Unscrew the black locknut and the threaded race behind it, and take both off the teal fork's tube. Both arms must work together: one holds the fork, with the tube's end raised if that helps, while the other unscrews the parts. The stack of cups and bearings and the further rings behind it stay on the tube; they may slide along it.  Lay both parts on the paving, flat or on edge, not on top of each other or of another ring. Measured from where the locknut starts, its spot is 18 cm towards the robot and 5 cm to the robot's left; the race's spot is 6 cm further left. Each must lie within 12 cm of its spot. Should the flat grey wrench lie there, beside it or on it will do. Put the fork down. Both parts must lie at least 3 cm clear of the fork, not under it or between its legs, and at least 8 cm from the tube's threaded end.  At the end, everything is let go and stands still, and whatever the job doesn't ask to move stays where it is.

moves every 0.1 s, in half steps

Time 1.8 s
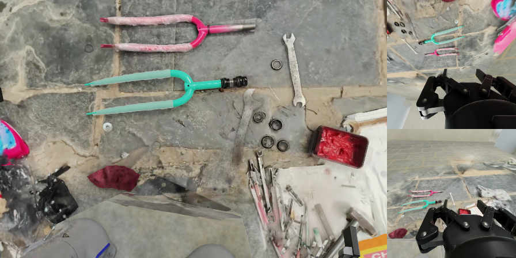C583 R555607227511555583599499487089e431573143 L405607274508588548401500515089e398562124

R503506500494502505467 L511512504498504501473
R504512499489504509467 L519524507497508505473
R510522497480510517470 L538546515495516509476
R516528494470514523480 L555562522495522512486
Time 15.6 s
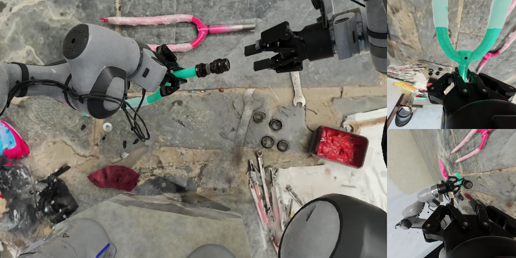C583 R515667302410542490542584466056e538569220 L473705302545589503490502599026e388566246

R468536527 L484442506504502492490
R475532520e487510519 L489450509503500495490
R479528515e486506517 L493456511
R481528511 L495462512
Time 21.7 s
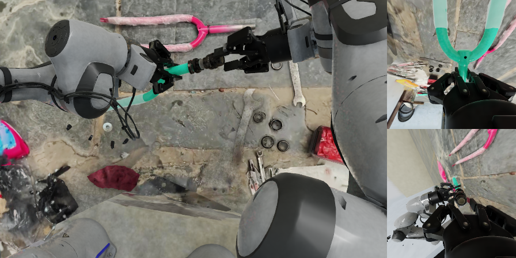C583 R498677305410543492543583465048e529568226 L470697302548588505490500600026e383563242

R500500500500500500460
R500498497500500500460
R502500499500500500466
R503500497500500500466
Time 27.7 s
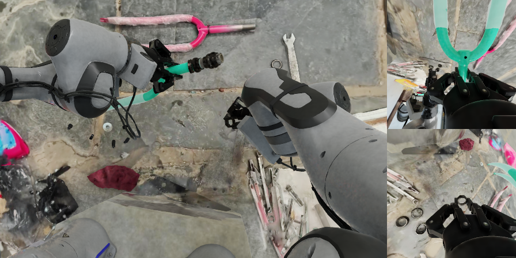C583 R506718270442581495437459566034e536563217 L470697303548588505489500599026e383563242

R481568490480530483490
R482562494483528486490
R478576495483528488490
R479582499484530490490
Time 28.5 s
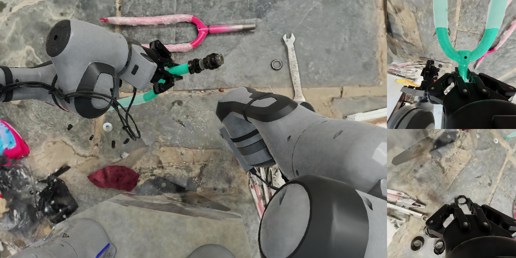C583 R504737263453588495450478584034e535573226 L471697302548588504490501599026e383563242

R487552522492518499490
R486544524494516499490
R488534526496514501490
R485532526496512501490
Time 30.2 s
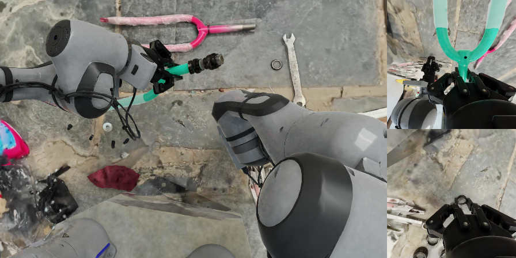C583 R504745263456590495457484589034e535580231 L471697302548587504490500600026e383563242

R485514523498506504535
R485514523498506504535
R485514523498506504535
R485514520498504504526
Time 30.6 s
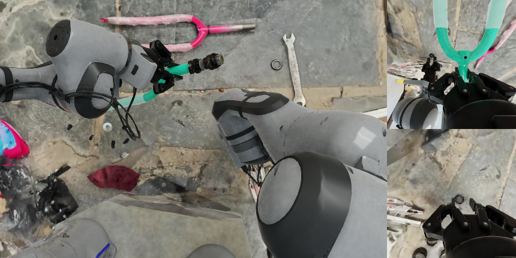C583 R503746264456590496458484589055e535581231 L471697302548587504490500600026e383563242

R486510514500504503518
R488504507500502503509
R491500505
R494498505
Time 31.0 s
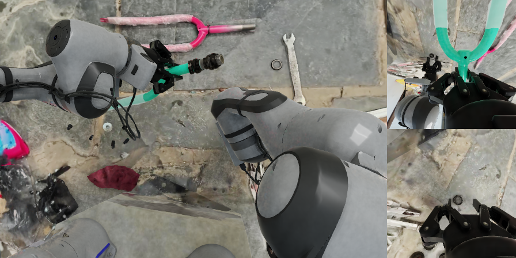C583 R502747265456589496459484590069e535582232 L471697303548587504490500600026e383563242

R494496505
R494496505
R493496504
R494496502
R494496502
R495476507498504504500
R498454510497506505500
R502416514494512508500
R507378518491516510500
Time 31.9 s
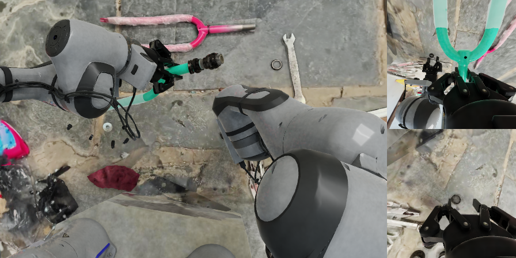C583 R503744267454589496463485592069e534579231 L471697303548587505490500600026e383563242

R515352524483526514500
R524338522477532516500
R528348518473538517500
R528362515468540518500
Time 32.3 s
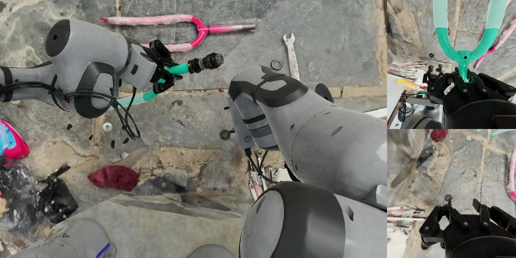C583 R506725274446584496480492598069e530567225 L471697303548587505490500600026e383563242

R527378517467540520500
R525388521465540521500
R525394524464540519500
R526396525464538519500
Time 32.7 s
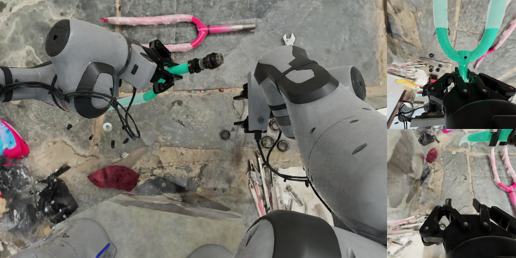C583 R510710278438578495501507600069e527560220 L471697303548587505490500600026e383563242

R525396526463538521500
R523398528461536519500
R521400532460536520500
R518404534458534522500
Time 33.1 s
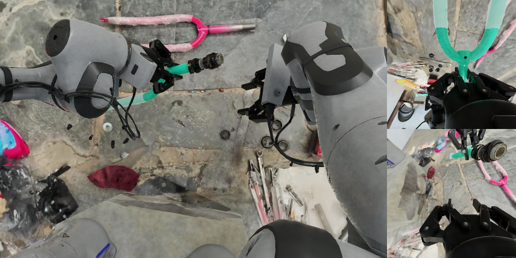C583 R513697285430571494518526595069e527558218 L470697303548587505490500600026e383563242

R512410539458534522500
R509416545457532523500
R504424551457532523500
R499430555455530524500
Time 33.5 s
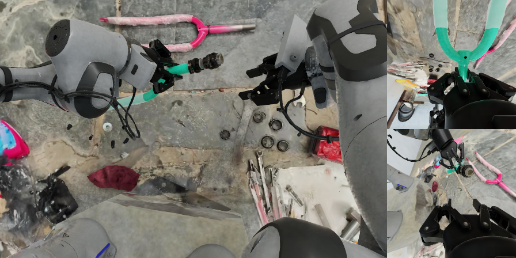C583 R513685291423564494529543585069e527559218 L470697303548587505490500600026e383563242

R497438559454530526500
R496444564454528526500
R486454561452526524500
R473464559451524523500
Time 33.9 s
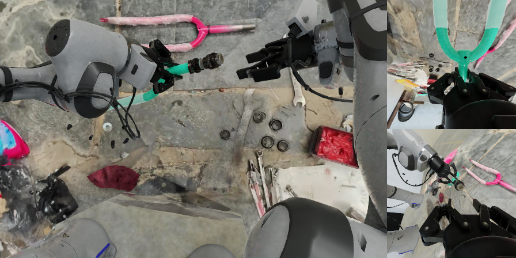C583 R511675301415552494536566566069e530563221 L470697303548587505490500600026e383563242

R457486539456520519500
R448504522465514514500
R450512508472510510500
R456512500478508508500
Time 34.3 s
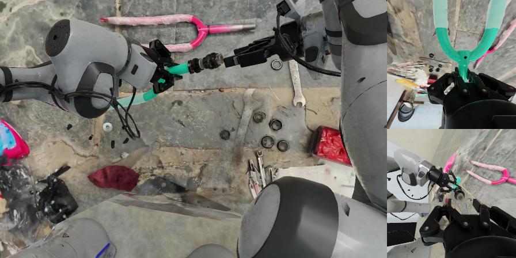C583 R503676306411546492536578551069e529567225 L470697303548587505490500600026e383563242

R473506499484506506500
R482504497487506503500
R486504496490506503500
R486506493491504502500
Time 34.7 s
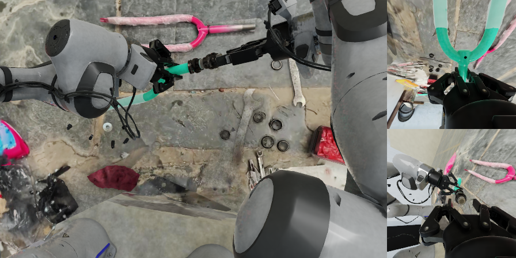C583 R499677306411544491535581546069e529568227 L470697303548587505490500600026e383563242

R484508493493504501500
R484508493493504501500
R484510493493504501500
R485510494494504499500
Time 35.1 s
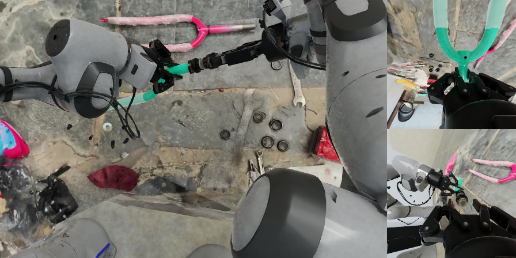C583 R496678306410543491535583544069e528569227 L470697303548587505490500600026e383563242

R491508495494504499500
R496506495
R501502494
R502502496
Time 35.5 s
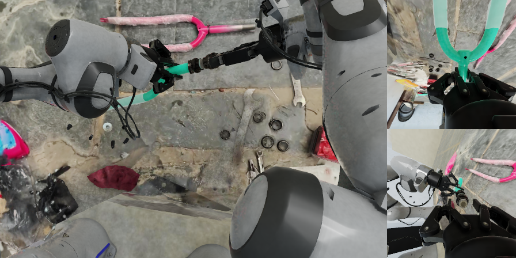C583 R495678305410542490535584542069e528569228 L470697303548587505490500600026e383563242

R502502496
R502502496
R503502495
R503502495
R502500496
R502498496
R503496497
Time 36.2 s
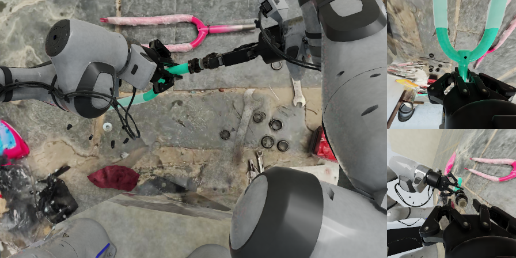C583 R495679305410543491536584541069e528569228 L470697303548587505490500600026e383563242

R503494497
R503494497
R503494497500502500460
R503494497500502500460
R503494497500502500460
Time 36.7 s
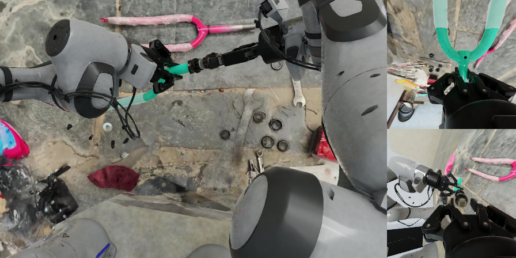C583 R495679305410543491536584541051e528569228 L470697303548587505490500600026e383563242

R503494497500502500460
R503492497503502500460
R503494497502500499463
R503494497502500499464
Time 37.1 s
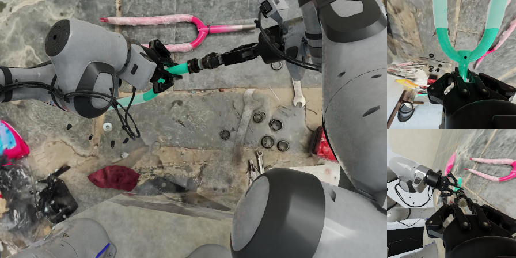C583 R495679305410543491536584541037e528569228 L470697303548588505490500599026e383563242

R503494497502500499464
R503494497502500499464
R503494497
R503494497
R503494497
R503494497
R507496499517492502490
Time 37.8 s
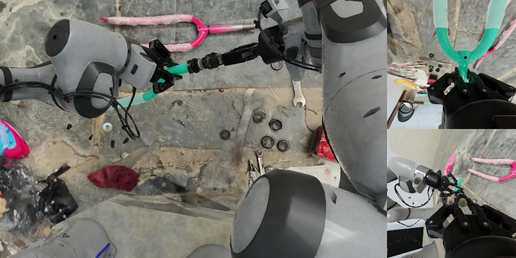C583 R495679305410543492536584541037e528569227 L470697303548588505490500600026e383563242

R510496499531484503490
R510496499572464508490
R509498498607448510490
R507500499631436513490 L497502497
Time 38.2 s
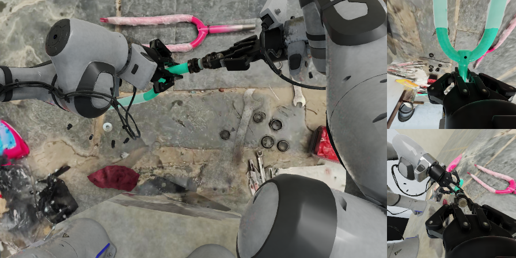C583 R495679305410543492525564572037e530568226 L471697303548587505490500600026e383563242

R507500499642430514490 L497504497
R506502498642430514490 L497504497
R504502499605446511490 L497504497
R504502499607444513490 L496504495
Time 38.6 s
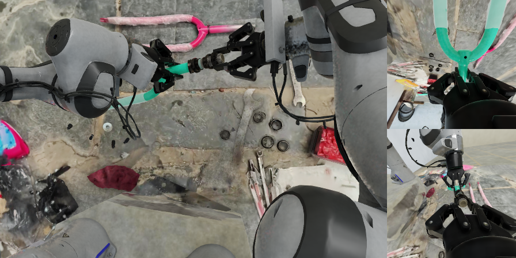C583 R496678306411544493496507600037e533568224 L471696303548587505490500600026e383563242

R503502497618438514490 L495506497
R503502497634430514490 L495506497
R499504496642426517490 L495506497
R495506497645424517490 L495506497
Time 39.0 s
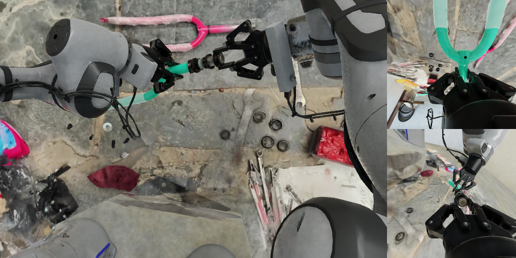C583 R497678306411545493467446577037e537569221 L471696303548587505490500600026e383563242

R493508495646422519490 L495506497
R492508494647422518490 L495506497
R492508494647422518490 L495506497
R493508495647422518490 L495504497
